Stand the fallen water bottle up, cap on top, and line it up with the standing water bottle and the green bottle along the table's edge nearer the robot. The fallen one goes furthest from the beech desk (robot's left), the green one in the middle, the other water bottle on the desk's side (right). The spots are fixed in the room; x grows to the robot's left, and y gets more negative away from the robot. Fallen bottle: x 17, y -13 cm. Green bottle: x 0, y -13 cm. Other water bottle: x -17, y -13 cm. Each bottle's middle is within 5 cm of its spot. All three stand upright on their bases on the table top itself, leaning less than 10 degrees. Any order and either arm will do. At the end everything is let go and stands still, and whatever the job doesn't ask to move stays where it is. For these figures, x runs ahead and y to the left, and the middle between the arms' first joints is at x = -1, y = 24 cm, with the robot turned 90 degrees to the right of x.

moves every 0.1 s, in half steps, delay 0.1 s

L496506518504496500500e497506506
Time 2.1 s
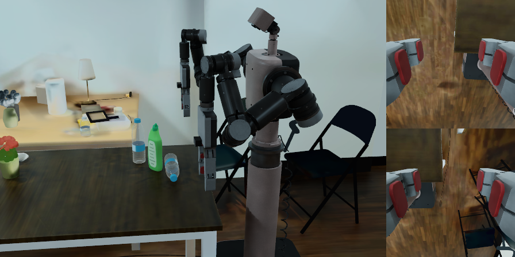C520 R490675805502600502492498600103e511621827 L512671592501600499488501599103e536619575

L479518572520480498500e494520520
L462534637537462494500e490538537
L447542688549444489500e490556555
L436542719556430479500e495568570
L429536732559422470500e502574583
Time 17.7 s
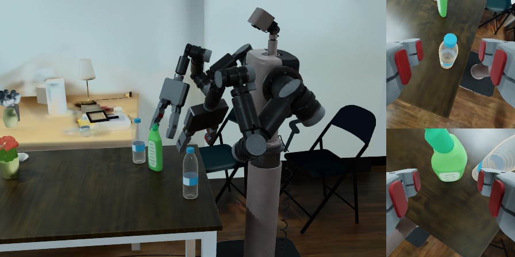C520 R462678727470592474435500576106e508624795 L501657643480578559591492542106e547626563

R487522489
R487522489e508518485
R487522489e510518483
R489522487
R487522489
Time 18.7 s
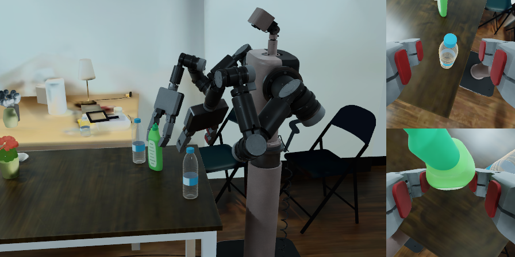C520 R456688722471592475435500576064e510627792 L501657643480578559591492542106e547626563

R500500500500500500494
R500500500500500500507
hold
R500500500500500500506
hold
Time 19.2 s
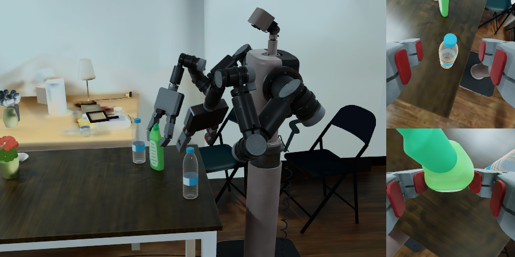C520 R456688722471592475435500576058e510627792 L501657643480578559591492542106e547626563

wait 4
R500452500
R498404500
R496430496
R498478496
hold
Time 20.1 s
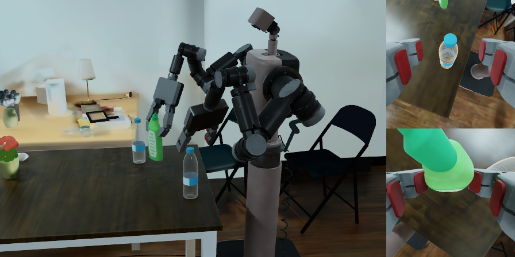C520 R456676722470592474435500576058e508619789 L501657643480578559591492542106e547626563

hold
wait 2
R534506459500478502500e500504496
R625524378497432506500e505514488
R715542339496400504500e508520483
R702540387498418500500e508516485
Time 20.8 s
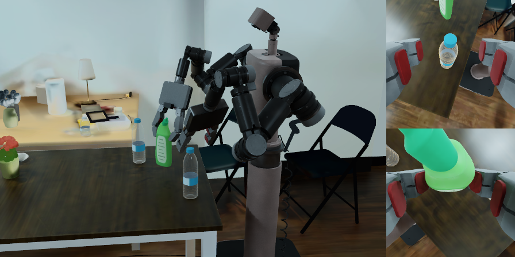C520 R480680700482591462409499541058e509621788 L501657643480578559591492542106e547626563

R595520459500464498500e503506492
R517504494500492500500
hold
hold
hold
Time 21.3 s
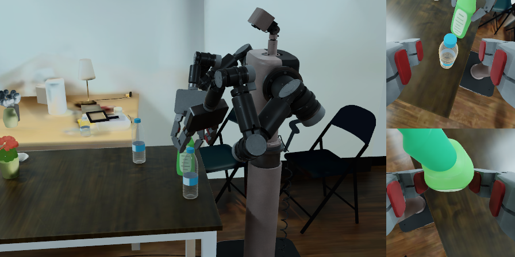C520 R492683695489591460403499526058e509623787 L501657643480578559591492542106e547626563

hold
R500504500
R500508500
R500508500
R500508500e509518489
R500508500e509520487
R504506498
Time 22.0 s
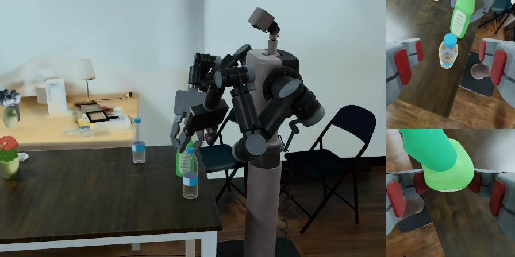C520 R492685695489591460403500526058e510625786 L501657643480578559591492542106e547626563

R500504498
R500506498
R500506500
R500504500
R500504500
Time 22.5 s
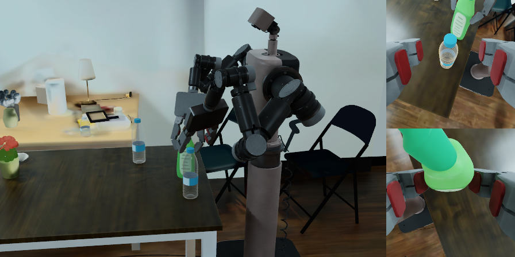C520 R493686695489591460403500526058e511627786 L501657643480578559591492542106e547626563

R500504500e507510493
R500506500e507510491
R502504498500502498500
R502504500
R500504498
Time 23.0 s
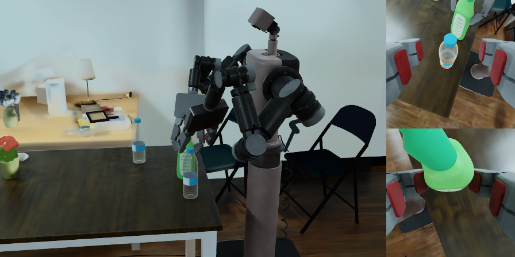C520 R492688695489591460404500527058e512629785 L501657643480578559591492542106e547626563

R500506500
hold
hold
hold
hold
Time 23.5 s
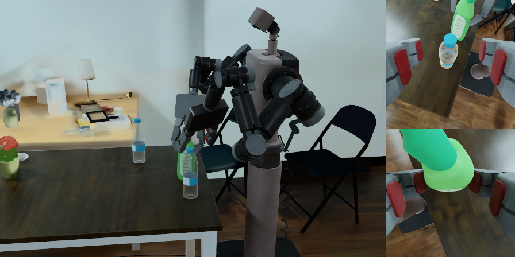C520 R493688695489591460404500527058e512629785 L501657643480578559591492542106e547626563

R500500500500500500540
R500498500500500500540
R500500500500500500526
R500500498500500500513
R500500500500500500505
hold
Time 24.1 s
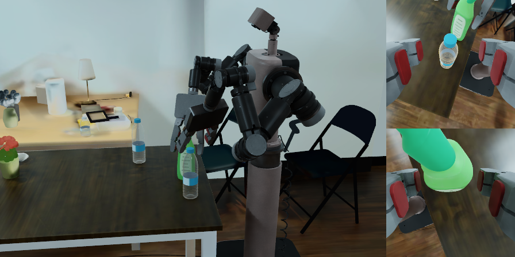C520 R493688695489591460404500527106e512628785 L501657643480578559591492542106e547626563

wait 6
R506468519
R510436539
R510424543
R510426543
R512426543500498502500
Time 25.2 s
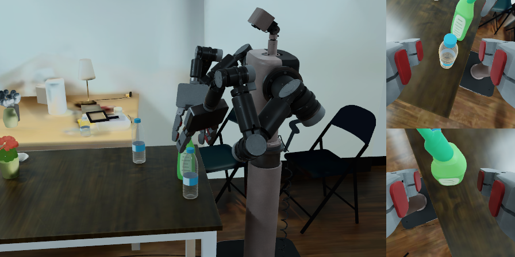C520 R495676702489591460404500527106e510623787 L501657643480578559591492542106e547626563

R512426543
R510424543
R510424543
R506456525
R499486506
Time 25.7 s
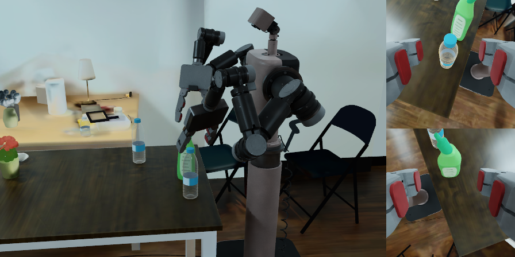C520 R498656714489591460403499526106e507612790 L501657643480578559591492542106e547626563

hold
hold
R473510509500514498500e497502514
R398536540501552492500e491500547
R314562590503590490500e488496581
R270574648506608497500e492490598
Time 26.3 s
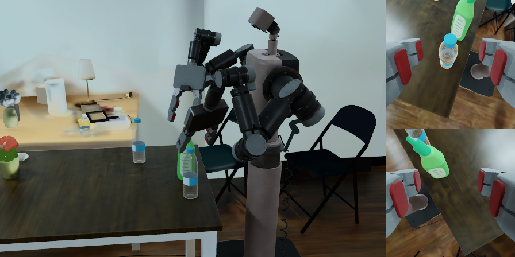C520 R483661719482591463414503551106e506611796 L501657643480578559591492542106e547626563

R282564675506598505500e499488592
R356540638505564507500e502492562
R444516563504526502500e502496524
R491504511
hold
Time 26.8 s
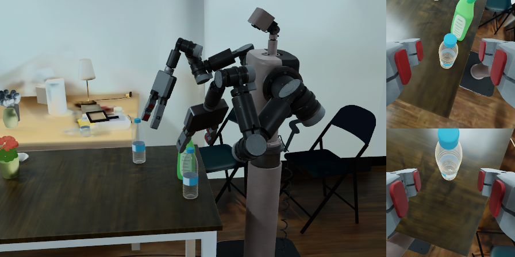C520 R446672748464592483457500590106e505610812 L501657643480578559591492542106e547626563

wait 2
R492508497
R487518493
R485522490
R485522492e502530480
R485522492e504534478
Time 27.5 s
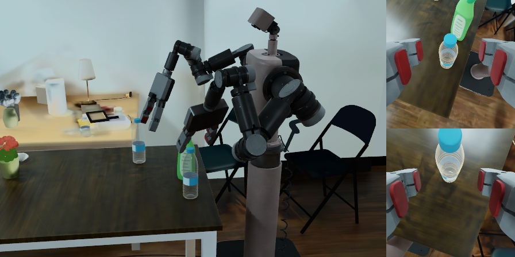C520 R443675747464592483457500590106e505611810 L501657643480578559591492542106e547626563

R487524487
R487522489
R490516495
R490516495498500500484e503522488
R485520492498500500484e506524482
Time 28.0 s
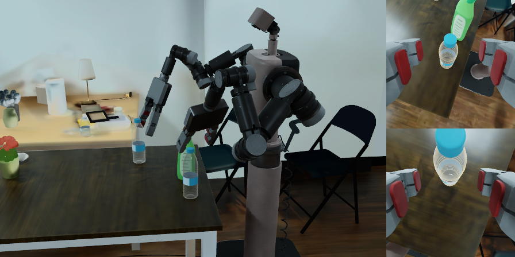C520 R439681745464591482457500590082e506616806 L501657643480578559591492542106e547626563

R487524489500500500508
R485522490
R485522492
R484522494
R485522492
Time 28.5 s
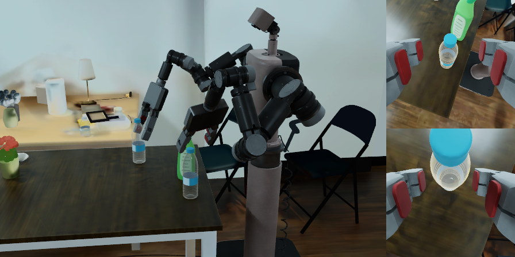C520 R435686743464592482457500590089e506619803 L501657643480578559591492542106e547626563

R490514495
R498506498500500500467e503510488
R500502500500500500466e503510492
hold
R500500500500500500509
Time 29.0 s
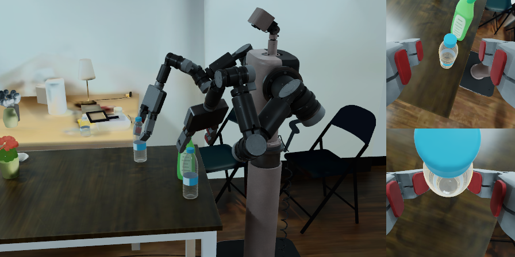C520 R433689742464592483457500590059e507621801 L501657643480578559591492542106e547626563

hold
hold
hold
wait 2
R516454500
R532408497
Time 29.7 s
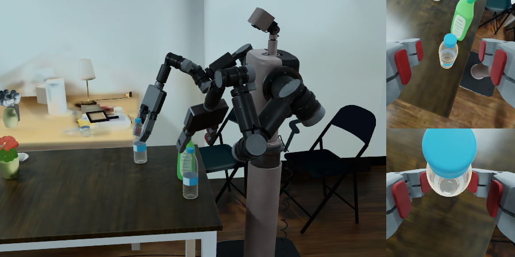C520 R434687742464592483457500590057e507620801 L501657643480578559591492542106e547626563

R537416492
R541448494
R545462496
R545462494
R525478494
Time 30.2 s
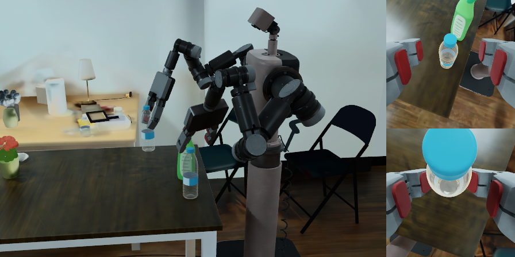C520 R446670741464592483457500590057e506615800 L501657643480578559591492542106e547626563

R506492497
hold
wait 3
R502502498500496500500e499502506
R513508493500484502500e500508522
R533518489500470504500e502518542
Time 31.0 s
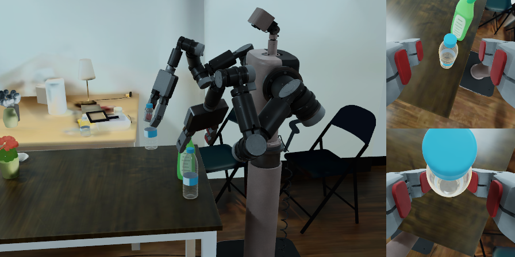C520 R448669740464591481454500589057e506614802 L501657643480578559591492542106e547626563

R556528487500458504500e504524559
R580538488502450502500e507524567
R603544492502446500500e511522569
R621546498502448498500e515520568
R622542504502454496500e516516560
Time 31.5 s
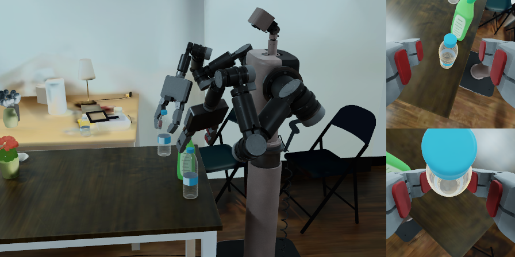C520 R472679736475591466418498558057e508620817 L501657643480578559591492542106e547626563

R606534509502462496500e514510546
R567520509502476496500e509506529
R526508505500492498500e503502510
hold
hold
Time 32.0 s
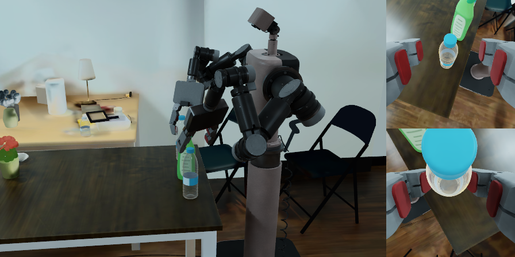C520 R487684737483592463409500541057e510622825 L501657643480578559591492542106e547626563

hold
hold
R500504500
R500508500
R500510500
R500508500e504526484
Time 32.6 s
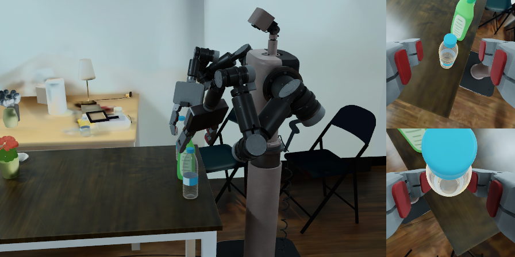C520 R487685737483592463409500542057e510624825 L501657643480578559591492542106e547626563

R500508500e504530482
R502506496
R502506500
R500506500
R500504500
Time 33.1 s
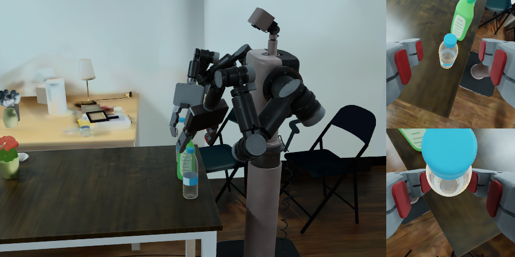C520 R487687737483592463409500541057e511628823 L501657643480578559591492542106e547626563

R500504500e503516486
R500504500e504520484
R502504498500498500500
R500506500
R500506500
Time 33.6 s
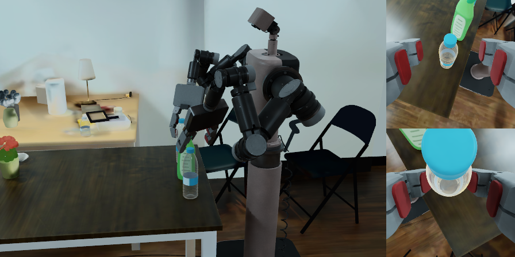C520 R487688737484592464409500541057e512630822 L501657643480578559591492542106e547626563

R500506500
R500504500
R500504500
hold
Re503510492
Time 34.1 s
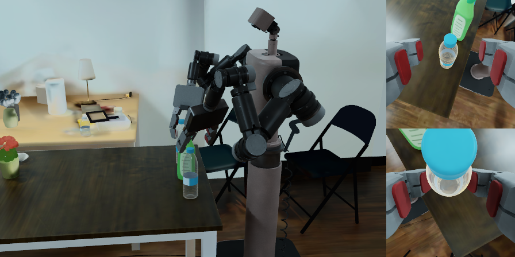C520 R487689737483592463409500541057e512631822 L501657643480578559591492542106e547626563

Re503510492
hold
hold
hold
R500500500500500500540
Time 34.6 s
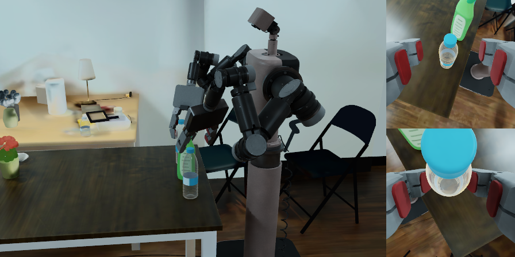C520 R486689737483592463409500541057e513632821 L501657643480578559591492542106e547626563

R500500500500500500540
R500500500500500500526
R500500500500500500512
R500500500500500500505
hold
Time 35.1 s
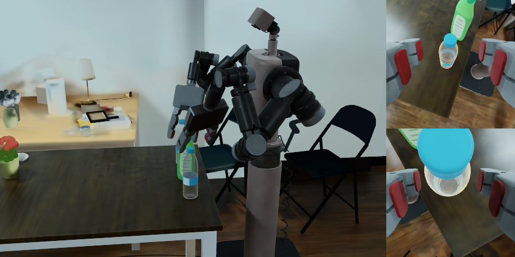C520 R486689737483592464409500541106e512631821 L501657643480578559591492542106e547626563

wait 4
R508456517
R517410534
R514390538
R512390539
R512390539
